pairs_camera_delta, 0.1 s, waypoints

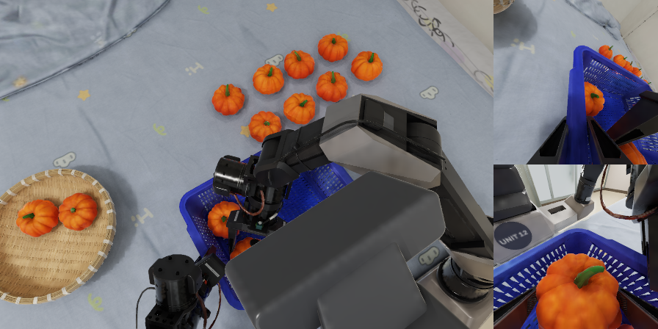R 12 179 641, -16 87 47, -97 -22 8, 78. L -77 177 638, 15 -35 93, 72 -60 -34, 17. Camera 747, 0 -37 -93

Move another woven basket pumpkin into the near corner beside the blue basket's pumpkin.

R: position x=+2 y=+7 z=+23 rotation rx=+0.4 ry=+1.0 rz=+1.3 grip=-41 | L: position x=-1 y=+0 z=+0 rotation rx=+0.5 ry=-0.1 rz=+0.0 grip=-17
